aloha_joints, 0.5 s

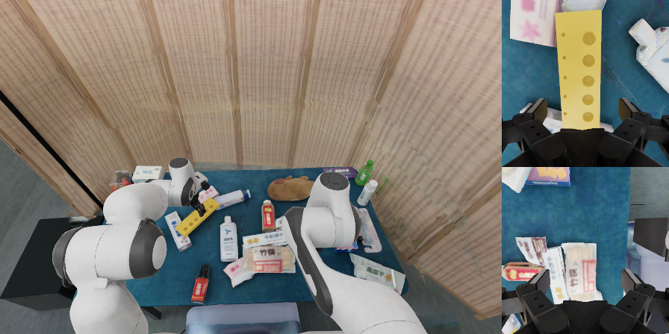R joints 0 -41 1 -153 1 113 45, 338 -245 313, 4 0 -100, -100 -1 -4, 85. L joints 4 17 -7 -123 3 139 -8, 568 221 123, 0 0 -100, -67 -74 1, 85. Camera -42 -41 1118, 66 0 -75, -2 -100 -1
[0.074, 0.289, -0.126, -2.143, 0.047, 2.423, -0.136, 1.00, -0.007, -0.716, 0.017, -2.662, 0.013, 1.978, 0.783, 1.00]

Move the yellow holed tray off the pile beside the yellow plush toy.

[0.068, 0.325, -0.121, -2.129, 0.056, 2.447, -0.144, 1.00, -0.007, -0.716, 0.017, -2.662, 0.013, 1.978, 0.783, 1.00]
